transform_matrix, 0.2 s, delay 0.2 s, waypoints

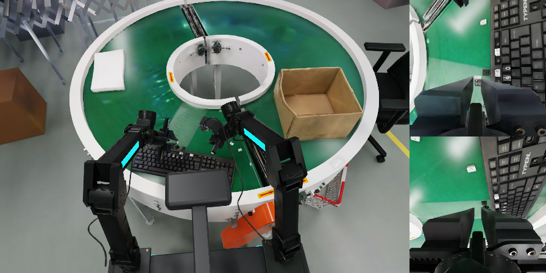R 424 -47 100, 22 51 -83, -88 46 5, 10. L 426 103 112, 35 -49 -80, -83 24 -51, 9. Camera -143 -8 961, 57 -1 -82, -6 -100 -3
right matrix: -0.409 -0.885 0.223 0.424 -0.722 0.463 0.514 -0.047 -0.558 0.050 -0.828 0.100; gripper: 0.010
left matrix: -0.438 -0.829 0.348 0.426 -0.838 0.236 -0.492 0.103 0.326 -0.508 -0.798 0.112; gripper: 0.009

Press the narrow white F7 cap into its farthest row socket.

right matrix: -0.371 -0.925 0.077 0.426 -0.906 0.379 0.189 -0.053 -0.204 0.000 -0.979 0.064; gripper: 0.009
left matrix: -0.271 -0.951 0.152 0.430 -0.955 0.245 -0.169 0.122 0.123 -0.190 -0.974 0.071; gripper: 0.000
